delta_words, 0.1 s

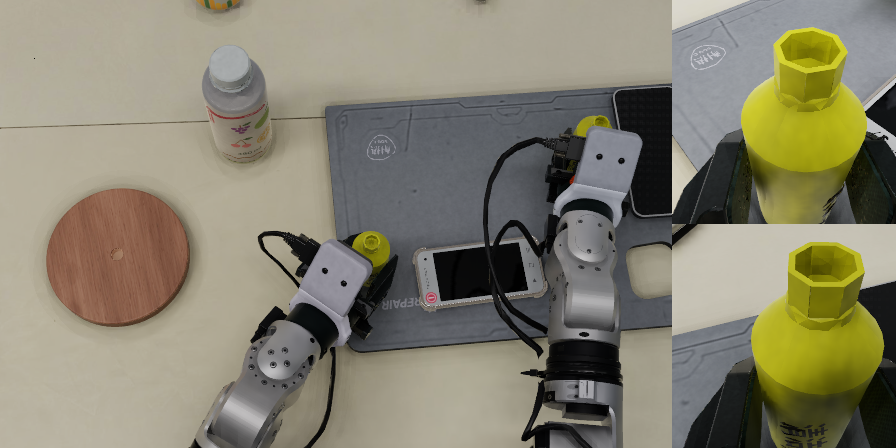R 258 908 394, 18 37 91, 98 1 -20, 36. L 37 907 274, 54 36 76, 82 -1 -57, 36. Camera 962, 0 95 32, 100 0 0

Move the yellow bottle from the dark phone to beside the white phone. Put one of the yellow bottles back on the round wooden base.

R right 1 up 5 away 2 tipaway 1 tipright 1 close 36 L right 2 up 3 away 1 tipaway 1 close 36
